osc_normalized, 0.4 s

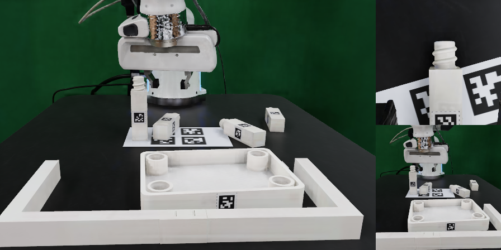R 245 -30 102, -25 10 -96, 33 94 1, 51. Camera 1004 -89 232, -95 13 -28, 13 99 1

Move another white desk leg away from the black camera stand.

[-0.034, 0.018, -0.126, -0.007, -0.011, -0.001, -0.31]
